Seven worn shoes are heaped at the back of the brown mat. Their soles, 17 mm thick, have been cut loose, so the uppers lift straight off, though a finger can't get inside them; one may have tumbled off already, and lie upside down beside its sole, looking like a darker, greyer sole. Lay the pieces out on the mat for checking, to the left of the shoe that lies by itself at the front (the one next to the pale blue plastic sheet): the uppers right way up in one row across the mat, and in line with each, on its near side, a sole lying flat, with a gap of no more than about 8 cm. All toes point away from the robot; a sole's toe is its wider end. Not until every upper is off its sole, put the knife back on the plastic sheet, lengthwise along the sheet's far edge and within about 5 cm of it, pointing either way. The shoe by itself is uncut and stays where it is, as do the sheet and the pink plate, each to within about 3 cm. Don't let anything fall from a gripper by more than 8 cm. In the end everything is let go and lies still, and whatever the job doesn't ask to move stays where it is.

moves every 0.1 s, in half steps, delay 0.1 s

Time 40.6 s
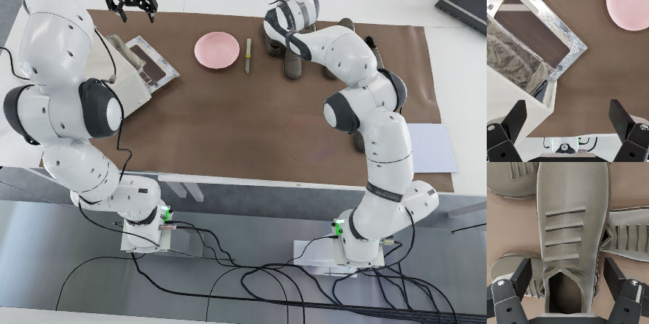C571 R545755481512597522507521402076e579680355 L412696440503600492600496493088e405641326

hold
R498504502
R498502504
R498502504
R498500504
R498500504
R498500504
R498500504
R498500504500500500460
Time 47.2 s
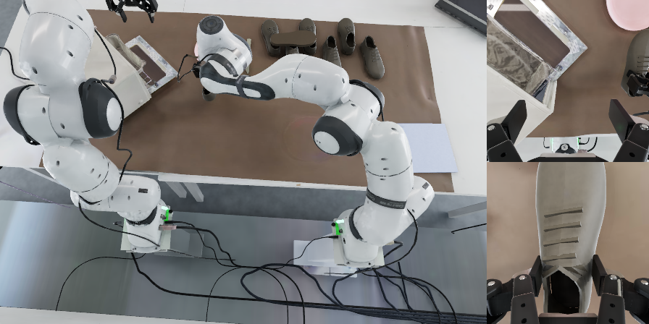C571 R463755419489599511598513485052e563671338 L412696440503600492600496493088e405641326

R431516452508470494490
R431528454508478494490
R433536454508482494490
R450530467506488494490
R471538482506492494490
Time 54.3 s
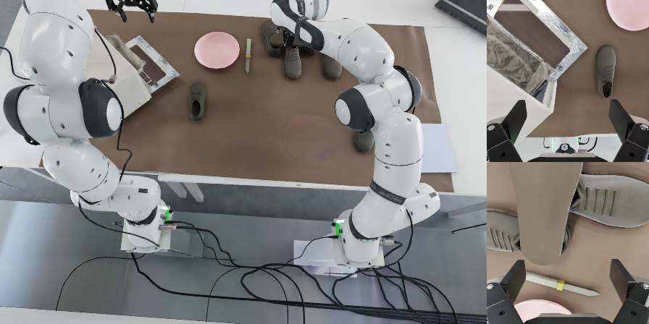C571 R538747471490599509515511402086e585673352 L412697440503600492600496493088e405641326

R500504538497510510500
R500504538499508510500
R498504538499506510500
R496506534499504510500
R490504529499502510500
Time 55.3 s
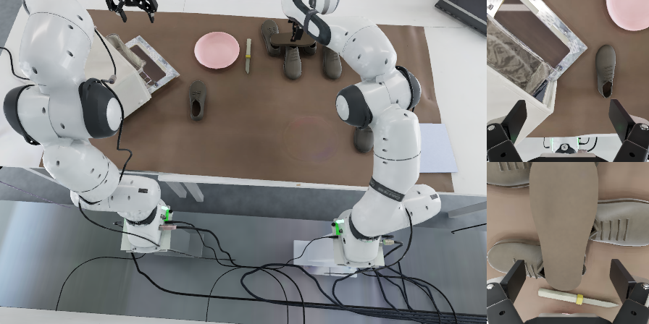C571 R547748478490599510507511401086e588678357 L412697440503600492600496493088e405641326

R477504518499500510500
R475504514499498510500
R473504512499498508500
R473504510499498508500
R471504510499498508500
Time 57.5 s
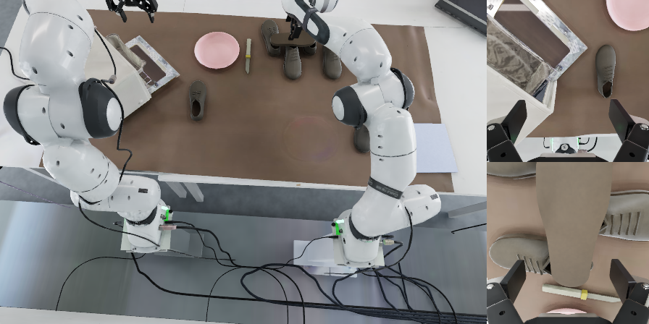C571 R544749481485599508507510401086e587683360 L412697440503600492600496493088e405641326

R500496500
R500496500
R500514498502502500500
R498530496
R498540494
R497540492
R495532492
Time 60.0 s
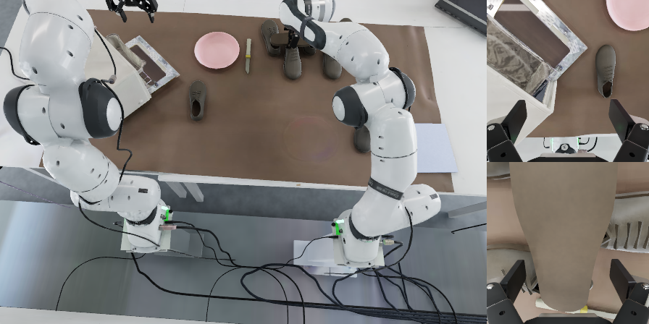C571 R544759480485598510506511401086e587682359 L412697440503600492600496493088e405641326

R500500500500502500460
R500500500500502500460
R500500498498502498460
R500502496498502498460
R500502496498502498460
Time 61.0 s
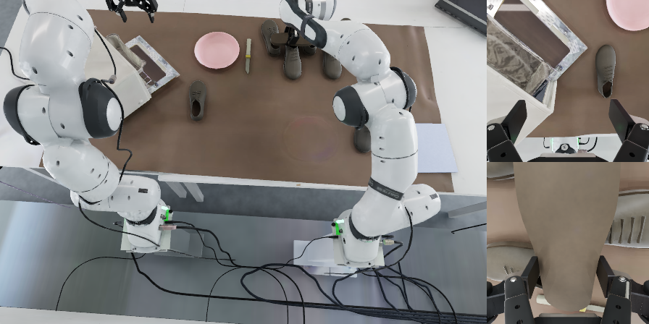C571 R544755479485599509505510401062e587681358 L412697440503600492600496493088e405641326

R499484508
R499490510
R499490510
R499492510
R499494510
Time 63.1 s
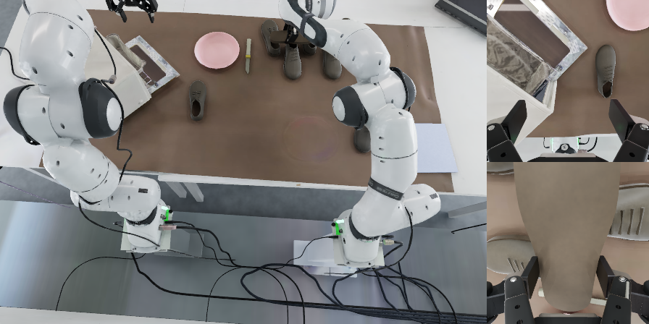C571 R540754477485598509506510401062e586679357 L412697440503600492600496493088e405641326

R444506403500480498490
R447502399500472498490
R467500416500474498490
R471500416502470498490
R469502416504468496490
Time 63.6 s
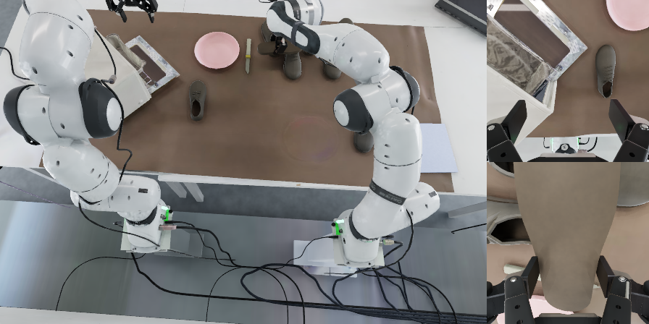C571 R528755464483598505517508402062e583671350 L412697440503600492600496493088e405641326

R462504410504464496490
R469504422504470496490
R469506422504468496490
R469508420506466496490
R464510414506464496490
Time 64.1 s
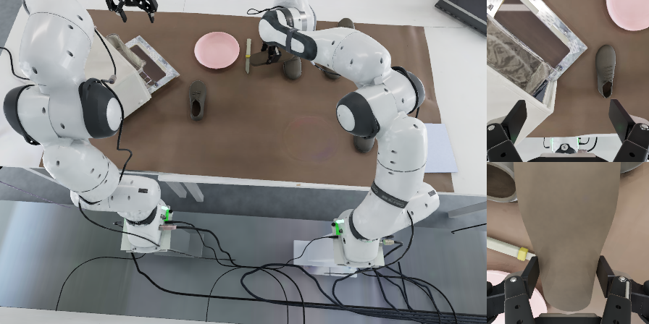C571 R518755451482598501533507406062e582665345 L412697440503600492600496493088e405641326

R473508426506470496490
R471506424506468496490
R471502422508466495490
R465502416508464495490
R475502429508468494490
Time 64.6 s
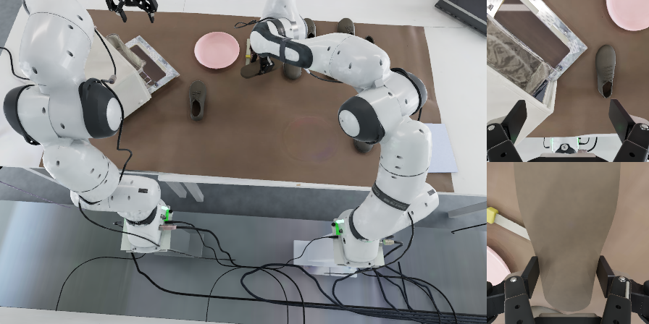C571 R509756438481598497549507413062e581662341 L412697440503600492600496493088e405641326

R473502428508468494490
R471502426508466495490
R467502418506464496490
R476502431506468496490
R475502429508468495490
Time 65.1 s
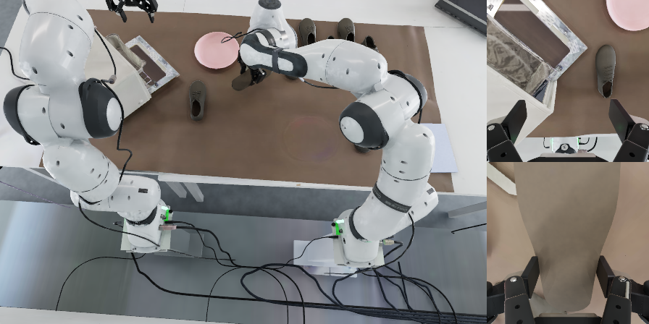C571 R499756425482598494563506422062e579659337 L412697440503600492600496493088e405641326

R473502428508466495490
R469502420508464495490
R476502431508468495490
R476502431508468495490
R473502430508466495490
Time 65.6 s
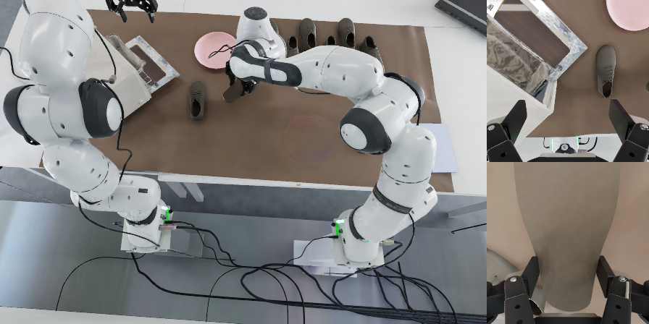C571 R490756413483598491575506434062e578657333 L412697440503600492600496493088e405641326

R469502422506462496490
R478502433506468496490
R478502431506468496490
R477502429506466496490
R471502422506462496490
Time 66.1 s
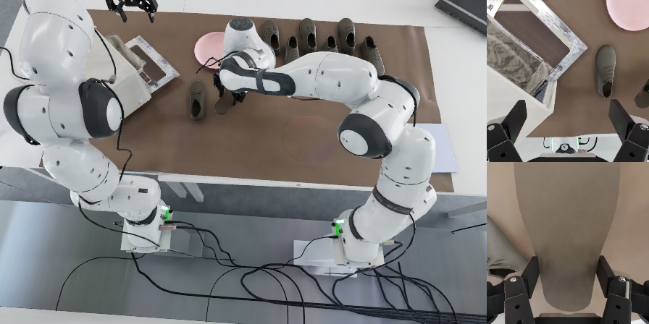C571 R481756401485598488585507447062e575657331 L412697440503600492600496493088e405641326

R480500433508468495490
R478502431508468495490
R475502429508466495490
R471504422506462496490
R480504435506468496490
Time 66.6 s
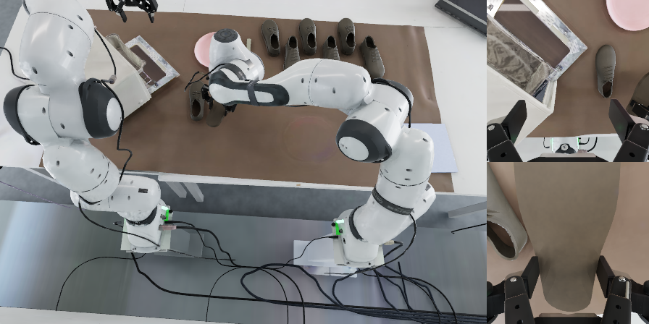C571 R472756388487598486593507463062e572657329 L412697440503600492600496493088e405641326

R476506435506466496490
R472508436506464496490
R463510430506462496490
R468510444506468496490
R462512444506468498490
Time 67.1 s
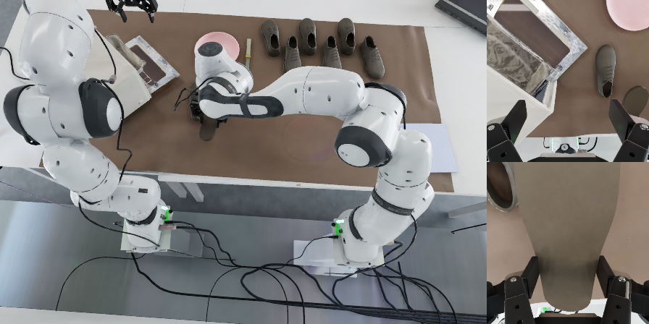C571 R464756374490598484598506479062e570657326 L412697440503600492600496493088e405641326

R456514445506466498490
R448514439506462498490
R455514451504468498490
R453522451504474498490
R453532451504480498490
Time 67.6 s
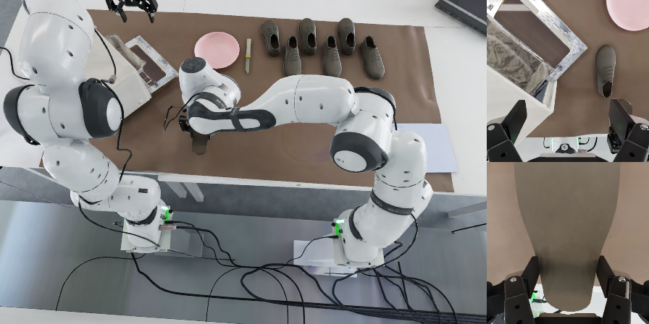C571 R456757362493598483600506494062e565659324 L412697440503600492600496493088e405641326

R451540447504484498490
R457536459506488498490
R471546478506492500490
R482550495506496500490
R488552507506498500490
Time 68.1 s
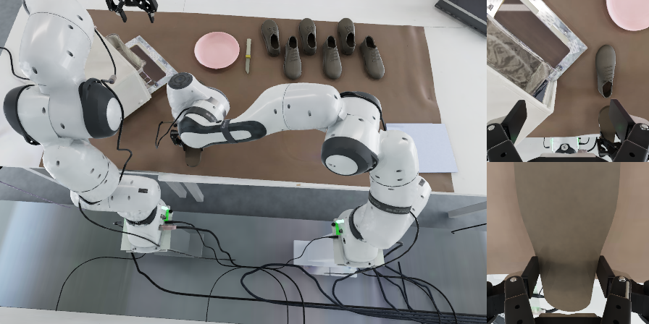C571 R450763353495598482600505501062e561662324 L412697440503600492600496493088e405641326

R493552508506498500490
R493546508508498501490
R495538508508498501490
R497532508508498501490
R498530506508498499490
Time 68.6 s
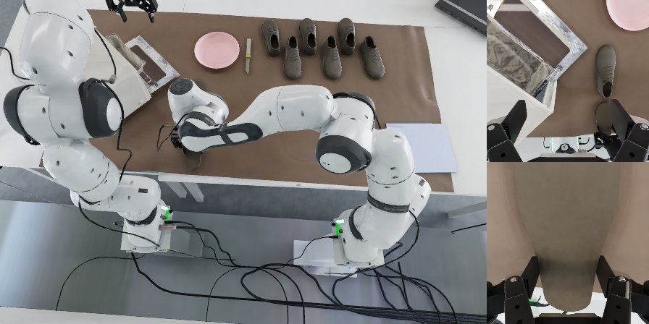C571 R449770354495598482600505500062e559665326 L412697440503600492600496493088e405641326

R500528506508498499490
R500530504508498499490
R500526504508498499490
R500522504508498499490
R500518504508498499490
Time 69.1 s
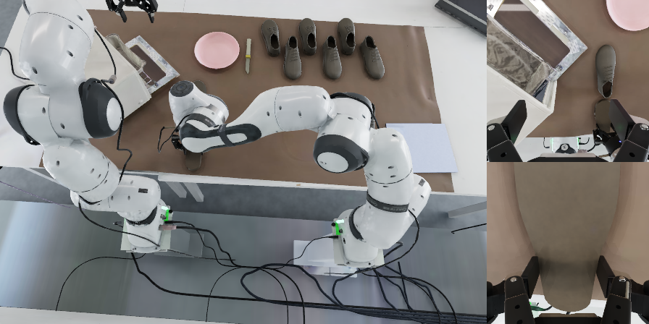C571 R449773354495598481600505500062e558666327 L412697440503600492600496493088e405641326

R500514504508498499490
R500514504508498499490
R500514504508498499490
R500514502508498499490
R502512502
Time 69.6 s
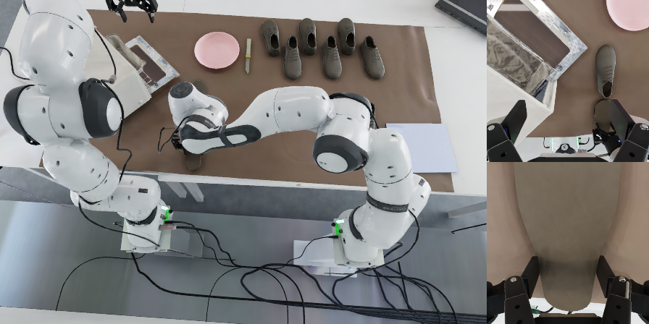C571 R449773354495599484600505501062e558666327 L412697440503600492600496493088e405641326

R504508500
R504506500
R504502500
R504502500
R504502500
R504502500
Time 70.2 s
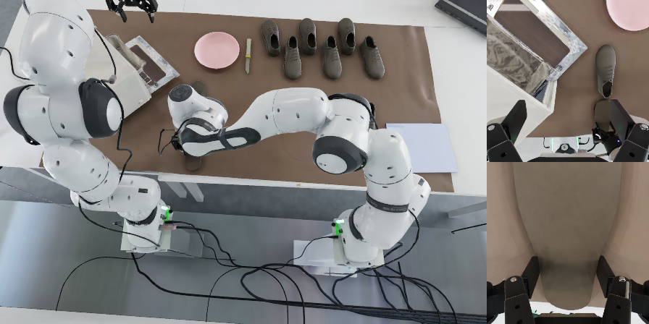C571 R449774354495599485600505501062e557666326 L412697440503600492600496493088e405641326

R504502500
R504502500
R504502500
R504502500
hold
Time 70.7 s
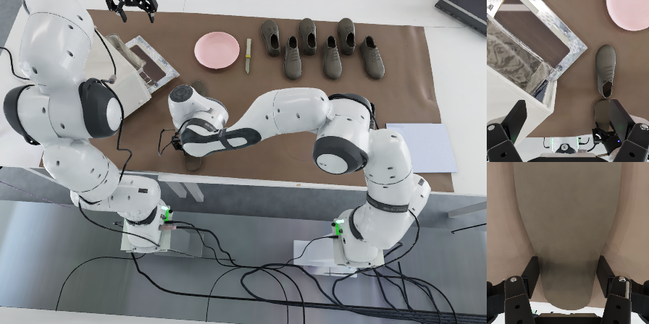C571 R449774354495599486600505501062e557666326 L412697440503600492600496493088e405641326

hold
R504502500498500500514
R504502500498500500510
R504500500498500500510
R502498500498500500505
R494472500
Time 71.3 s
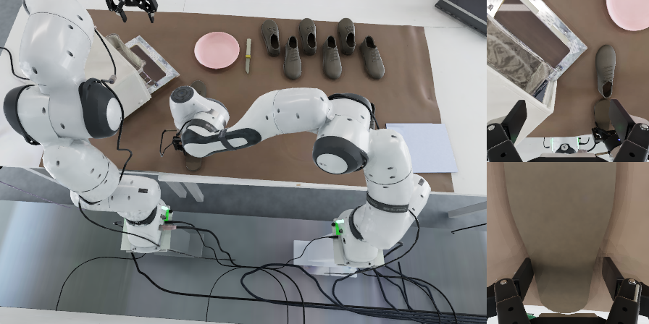C571 R450776354496599486600504501072e558666326 L412697440503600492600496493088e405641326

R494450500
R511438521
R531430540
R546428555
R539444540
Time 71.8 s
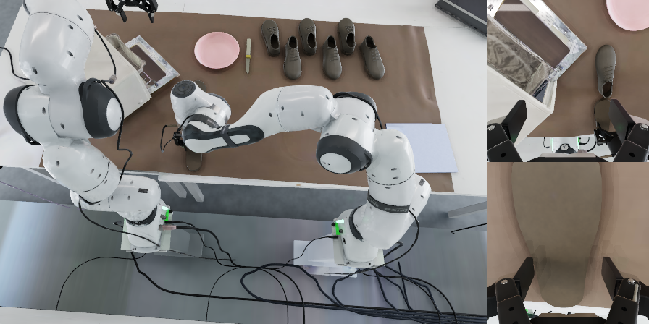C571 R453769361495599487600505501072e560664326 L412697440503600492600496493088e405641326

R542460537496498500500
R546474535
R555478543498498500500
R548480537
R551478541
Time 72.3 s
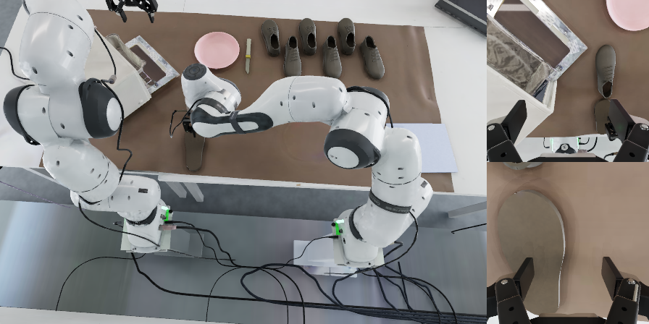C571 R462766372496599489600504501072e565661328 L412697440503600492600496493088e405641326

R553476545498500502500
R557476550498500502500
R547476541
R547476541498500502500
R547476543500500502500
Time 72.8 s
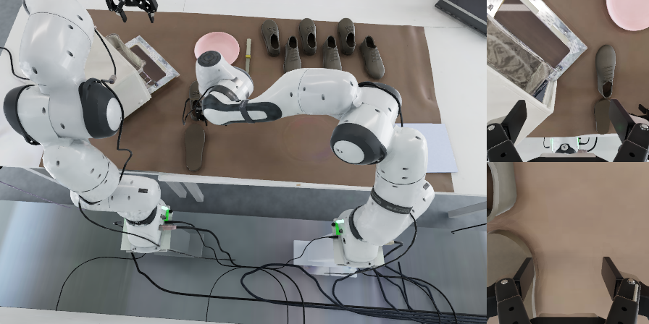C571 R473765384497600491600503501072e570659329 L412697440503600492600496493088e405641326

R551478551
R543478541
R545478545500500502500
R545478547
R551478553500500502500
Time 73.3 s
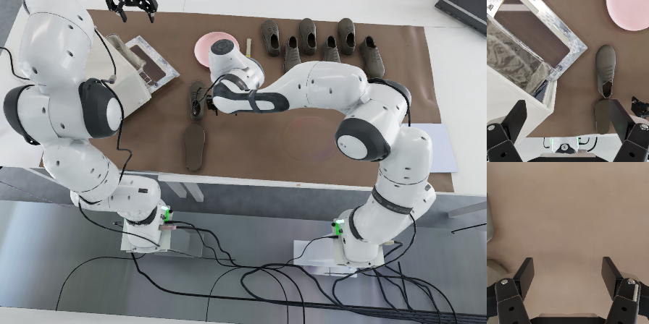C571 R483764395498600493600502501072e573658330 L412697440503600492600496493088e405641326

R543478543
R545478545500500502500
R545478547
R552476555502498502500
R541478545
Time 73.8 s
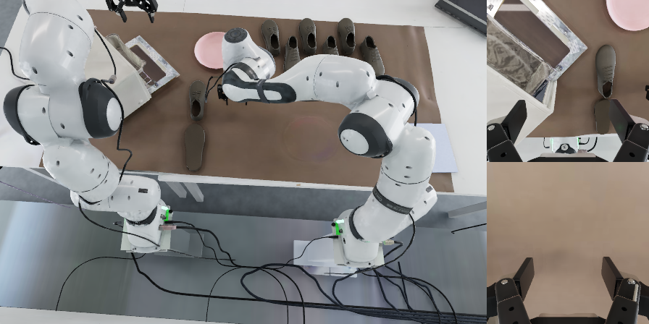C571 R493763406498600495600502500072e576657332 L412697440503600492600496493088e405641326

R541476549
R543476553502500502500
R548476561
R536476554502498502500
R536476558504498502500
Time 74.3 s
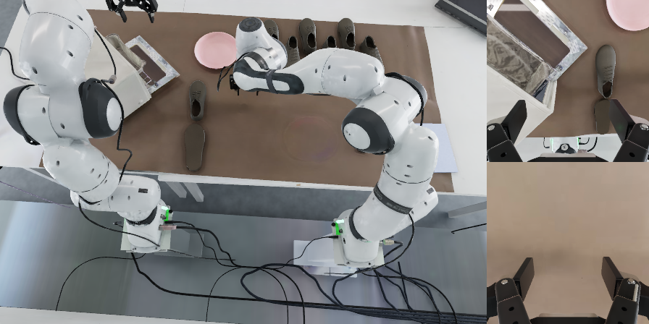C571 R504763417499600496600501500072e580657334 L412697440503600492600496493088e405641326

R534476564
R541474572504498502500
R532476564
R532480568504498502500
R535482570
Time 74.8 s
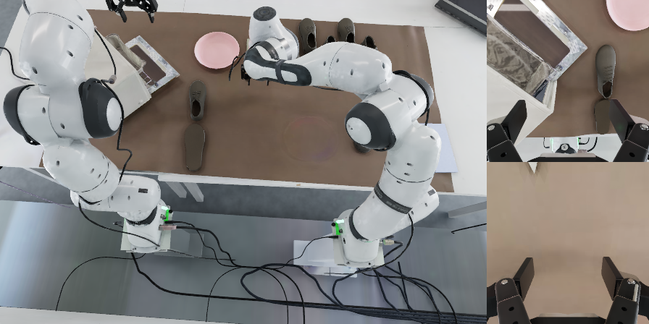C571 R514761427499600499600501499072e583657336 L412697440503600492600496493088e405641326

R539484580504498500500
R529486570
R529488572
R531488576502498500500
R539488582
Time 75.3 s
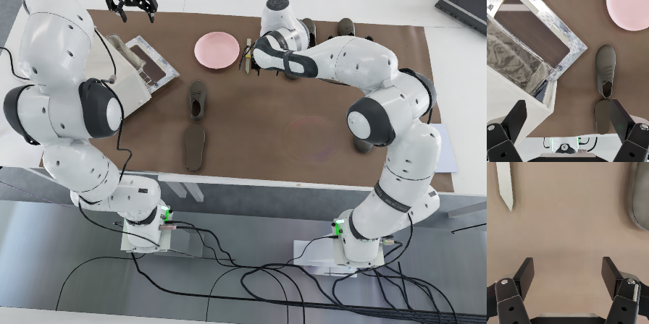C571 R524759438499600502600501499072e585659339 L412697440503600492600496493088e405641326

R533488570502498500500
R535488572
R535488574502498498500
R541486582
R531486570502498498500
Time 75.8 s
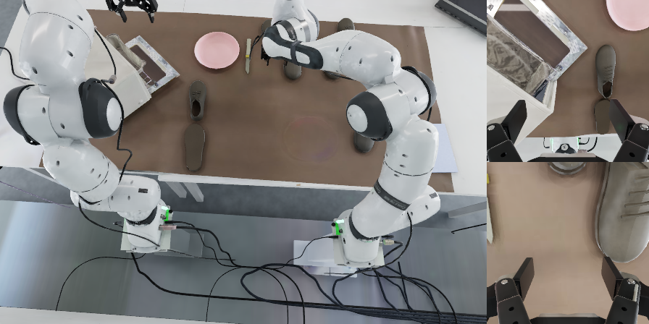C571 R534759450499600504600501499072e587662343 L412697440503600492600496493088e405641326

R533488574
R535488576502498500500
R541488580502498500500
R535490570
R528494564
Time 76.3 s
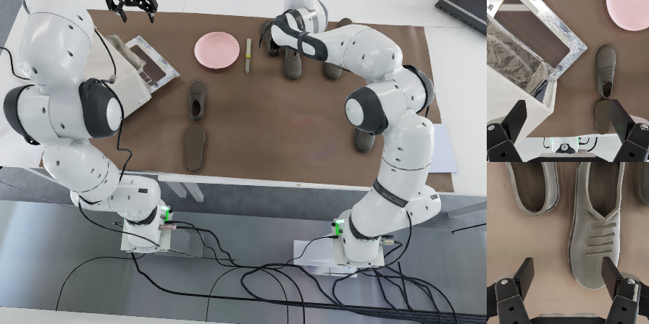C571 R544758462500600507600500498072e588666348 L412697440503600492600496493088e405641326

R520496557500496500500
R515498553
R511498547
R509496540
R504496534
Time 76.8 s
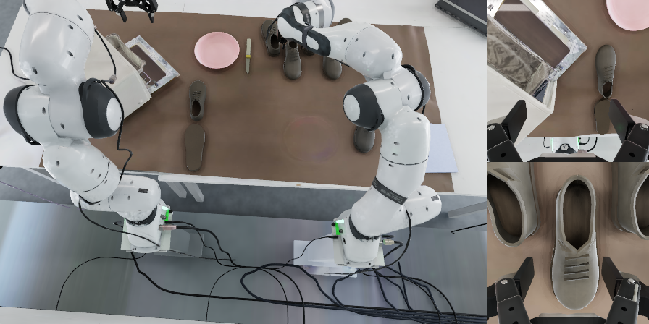C571 R550759469500600507600500499072e590671353 L412697440503600492600496493088e405641326

R502494530
R502494528
R502492528
R502494526
R499494522
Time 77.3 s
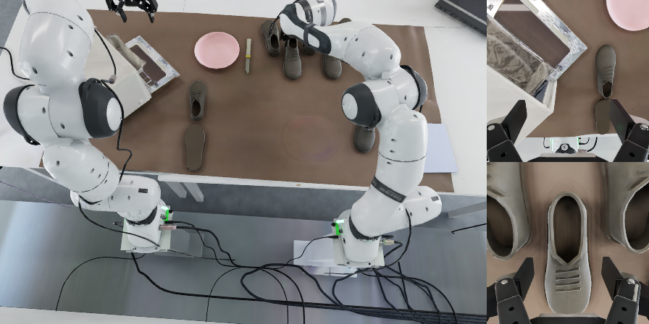C571 R552759473500600507600500499072e590674355 L412697440503600492600496493088e405641326

R495494518
R491492515
R489490511
R489490509
R489490509
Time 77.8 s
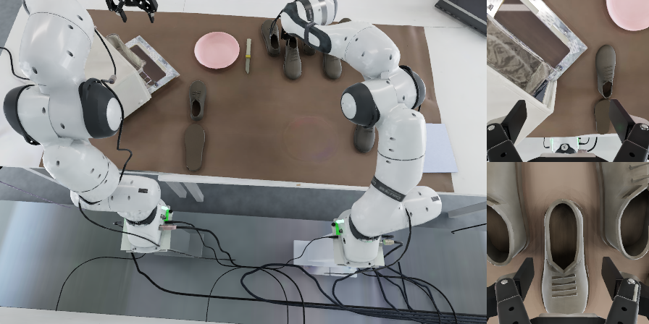C571 R553760474500600507600500499072e590676356 L412697440503600492600496493088e405641326

R489490511
R487490511
R489490509
R492492505
R496494500
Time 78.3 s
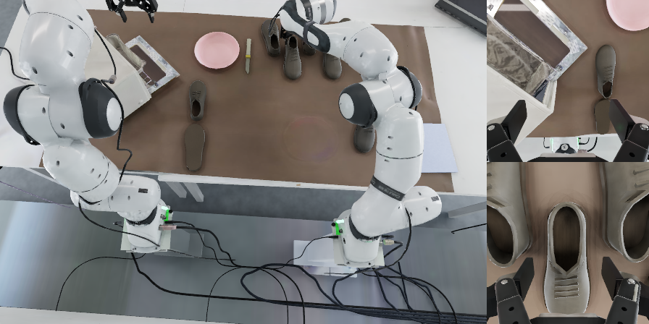C571 R552759475500600506600500500072e589678357 L412697440503600492600496493088e405641326

hold
hold
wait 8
R502520496500500500490
R502534496500500500490
R502546498500500500491
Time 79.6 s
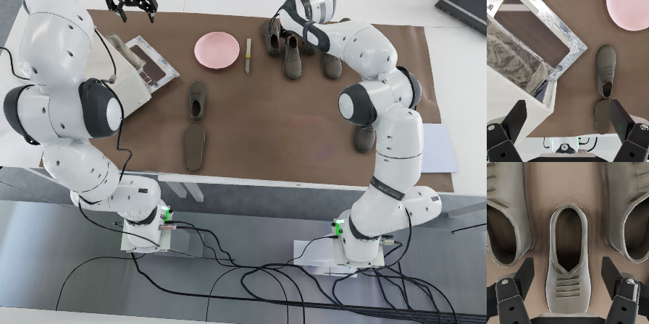C571 R552760475500600506600500500062e589679358 L412697440503600492600496493088e405641326

R500546502
R500542506
R501536508
R503530508
R503528508
